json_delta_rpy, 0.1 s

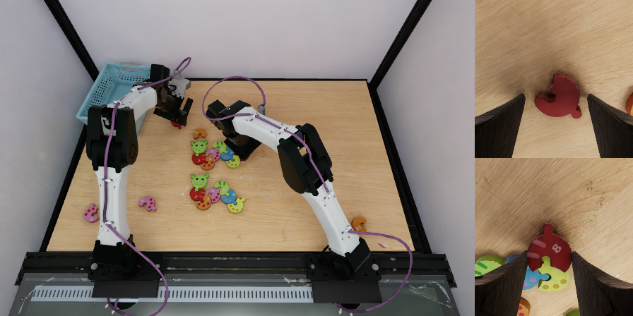R 382 -22 28, 31 -30 -90, -74 -67 -3, 50. L 535 227 20, 44 -22 -87, -45 -89 0, 73. Camera -119 -3 849, 50 0 -86, 0 -100 0

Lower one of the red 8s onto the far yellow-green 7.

{"right": {"position": {"x": 0.2, "y": -0.3, "z": 0.4}, "grip": 0.52}}
